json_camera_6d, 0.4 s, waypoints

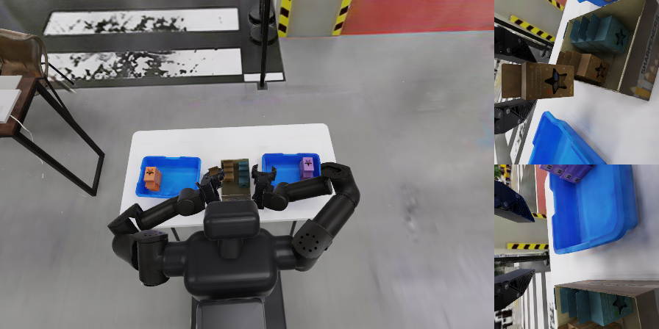R 88 15 1369, 12 -39 91, -99 -13 7, 69. L -157 40 1331, -1 -32 95, -95 30 9, 50. Camera 1397, 1 -47 -89
{"right": {"position": [0.088, 0.015, 1.369], "rotation": [-0.092, 0.911, 0.402, -0.989, -0.130, 0.070], "gripper": 0.069}, "left": {"position": [-0.157, 0.040, 1.331], "rotation": [0.311, 0.901, 0.304, -0.950, 0.299, 0.086], "gripper": 0.050}}

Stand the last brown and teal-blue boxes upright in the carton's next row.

{"right": {"position": [0.145, 0.010, 1.370], "rotation": [-0.312, 0.840, 0.445, -0.947, -0.315, -0.068], "gripper": 0.069}, "left": {"position": [-0.099, 0.052, 1.335], "rotation": [0.056, 0.937, 0.345, -0.994, 0.086, -0.074], "gripper": 0.045}}
